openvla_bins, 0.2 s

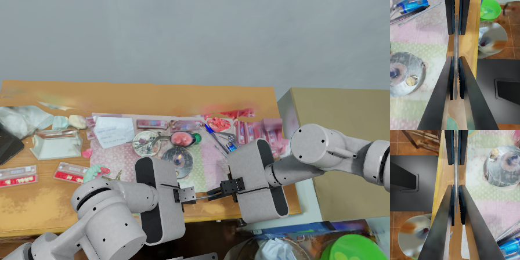R 46 162 664, -61 39 69, -19 -92 35, 5. L -13 170 655, 42 24 88, 19 92 -35, 5. Camera 733, 18 -38 -91

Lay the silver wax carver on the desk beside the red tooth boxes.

128 128 128 128 128 128 5 128 128 128 128 128 128 0
